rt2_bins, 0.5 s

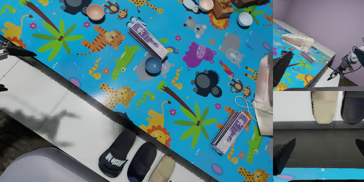R 309 -394 226, 30 -1 -95, 1 100 -1, 100. L 361 199 581, 43 -90 10, -80 -33 50, 100. Camera 367 -6 931, 25 -2 -97, 54 -83 16

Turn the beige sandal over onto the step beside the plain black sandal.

0 134 128 177 128 114 127 0 128 128 128 128 128 128 0
